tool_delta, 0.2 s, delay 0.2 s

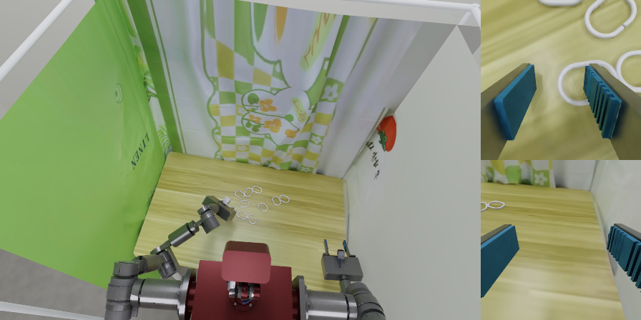R 436 1227 354, 8 37 92, 100 -5 -6, 74. L -43 1318 564, 31 86 41, 80 0 -59, 39. Camera 1341, 1 84 54, 100 -1 0

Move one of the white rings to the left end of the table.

R500500500 L499500504500500500483
